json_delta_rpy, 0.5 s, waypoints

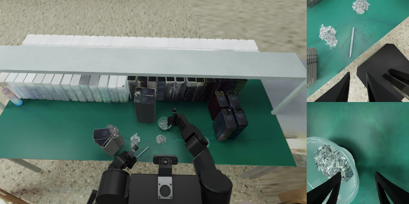R 579 -102 41, 15 25 -96, 9 -97 -24, 57. L 245 173 192, 40 -31 -86, -63 -78 -1, 27. Camera -108 48 1356, 57 0 -82, 2 -100 1

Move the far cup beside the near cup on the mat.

{"right": {"position": {"x": 4.4, "y": 3.3, "z": 5.3}, "rotation": {"roll": -0.2, "pitch": -0.5, "yaw": 0.3}, "grip": 0.00}, "left": {"position": {"x": 0.2, "y": 0.2, "z": 0.0}, "grip": 0.28}}
